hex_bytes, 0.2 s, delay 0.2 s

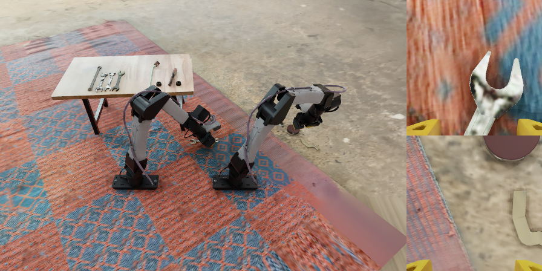R 469 851 976, -9 92 37, 97 0 22, 44. L 33 977 1014, 51 82 28, 48 0 -88, 40. Camera 990, 0 68 73, 100 0 0

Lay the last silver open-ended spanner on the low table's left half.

80080080080080080084680080080080180E801CB8
